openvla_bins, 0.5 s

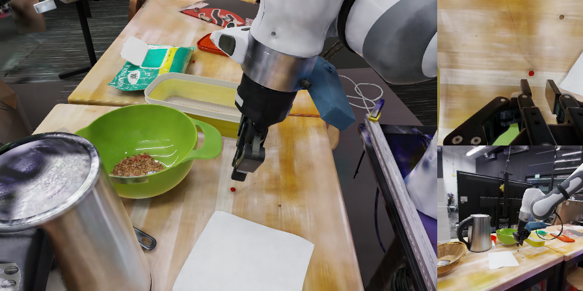R 33 34 551, -21 74 64, -7 64 -76, 24. Camera 439, 0 -76 -65

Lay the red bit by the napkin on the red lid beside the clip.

125 139 138 128 128 128 68
